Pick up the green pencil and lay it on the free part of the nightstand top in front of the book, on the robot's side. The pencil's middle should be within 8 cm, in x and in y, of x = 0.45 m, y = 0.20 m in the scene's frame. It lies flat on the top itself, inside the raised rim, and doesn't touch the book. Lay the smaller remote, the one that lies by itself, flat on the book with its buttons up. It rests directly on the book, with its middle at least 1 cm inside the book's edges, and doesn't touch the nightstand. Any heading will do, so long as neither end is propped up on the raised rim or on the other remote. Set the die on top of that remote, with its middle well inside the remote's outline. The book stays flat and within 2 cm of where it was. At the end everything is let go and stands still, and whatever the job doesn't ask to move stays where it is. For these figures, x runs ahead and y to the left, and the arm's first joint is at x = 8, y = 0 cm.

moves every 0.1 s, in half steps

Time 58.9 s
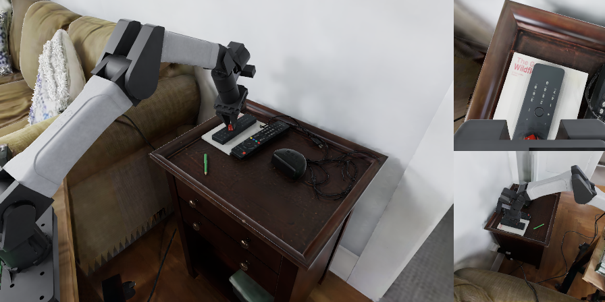C540 R500624431518591538590500457015

R498496505
R499496503
R500496504
R499496503
R499496503
R501496502
R501496502
R501496502500502500532
R503494501500502500532
R503484503502502499526
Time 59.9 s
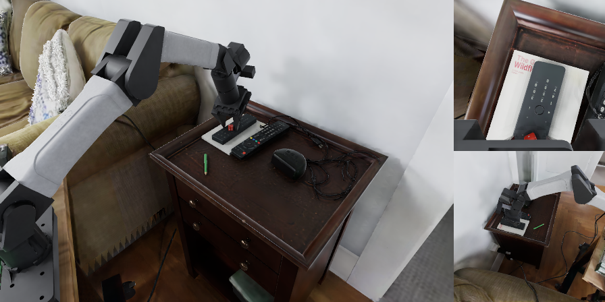C540 R499624430517591538590500457045

R505470506
R505436506
R506400508506500495500
R510362508518500487500
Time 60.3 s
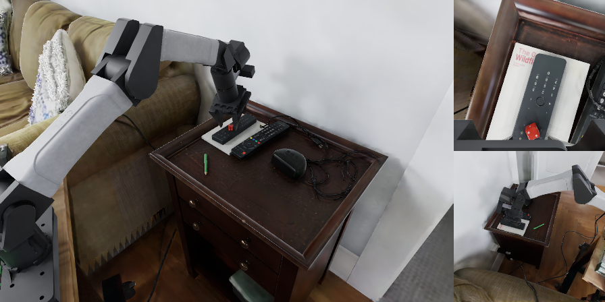C540 R497622428515593534590501457046

R510336498525500482500
R509354500524500485500
R502390490517500488500
R493444475505500498500
